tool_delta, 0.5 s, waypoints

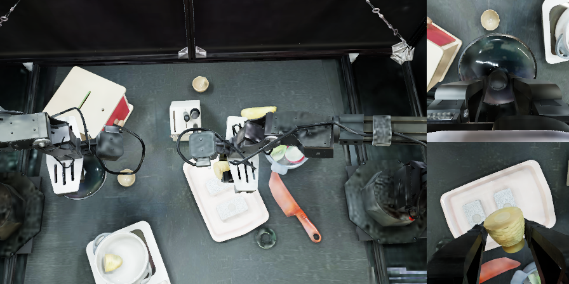R 32 841 264, -37 93 -3, -8 0 100, 34. L -277 831 257, 0 100 0, 16 0 -99, 25. Camera 1007, 1 93 36, 100 -1 0

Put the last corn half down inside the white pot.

R655377551505504487466 L500500500500500500475
